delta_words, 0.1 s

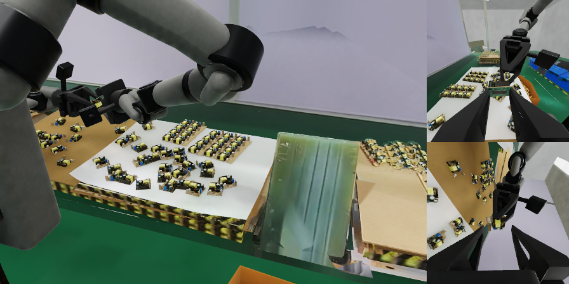R -303 342 841, -72 32 62, -31 -94 12, 52. L -331 355 867, 94 0 -35, -35 0 -94, 34. Camera 522, 0 48 88, 100 0 0

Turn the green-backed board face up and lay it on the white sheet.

R left 1 down 2 away 10 cw 1 tipright 1 open 2 L tipaway 0 close 34
